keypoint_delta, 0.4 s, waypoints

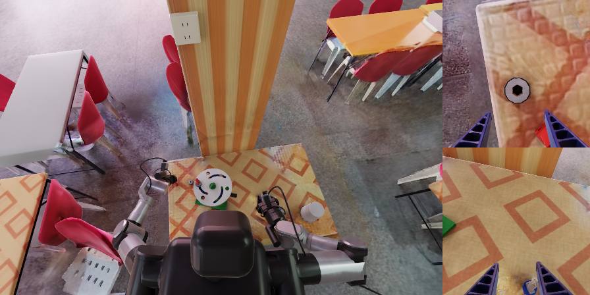R 210 1133 309, -23 53 82, 93 -12 34, 37. L -361 1250 459, 0 86 51, 100 0 0, 53. Camera 1314, -2 88 48, 100 2 0

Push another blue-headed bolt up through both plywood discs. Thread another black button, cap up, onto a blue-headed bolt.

R515645465549444552566453513 L500501500505500498496500498
